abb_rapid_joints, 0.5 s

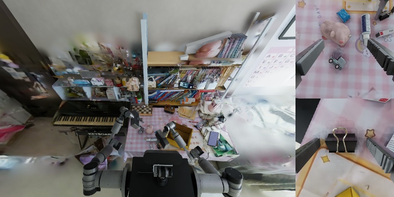R joints 146 -103 -122 -56 33 107 -80, 361 -27 23, -10 18 -98, 87 50 1, 66. L joints -135 -94 117 -88 -44 107 39, 498 135 187, 5 -50 -87, -100 -9 -1, 61. Camera -112 44 1203, 70 4 -72, 4 -100 -2
T_ROB_R: MoveAbsJ [145.6,-103.3,-121.9,-55.8,32.6,107.1,-80.1], vmax, fine, tool0;
T_ROB_R: g_MoveTo 65.5;
T_ROB_L: MoveAbsJ [-134.8,-93.7,116.6,-87.9,-43.7,106.8,38.7], vmax, fine, tool0;
T_ROB_L: g_MoveTo 60.7;

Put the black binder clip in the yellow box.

T_ROB_R: MoveAbsJ [145.5,-103.4,-121.9,-55.7,32.6,107.0,-80.1], vmax, fine, tool0;
T_ROB_R: g_MoveTo 25.9;
T_ROB_L: MoveAbsJ [-134.4,-94.0,116.7,-88.0,-43.7,106.6,38.6], vmax, fine, tool0;
T_ROB_L: g_MoveTo 61.1;
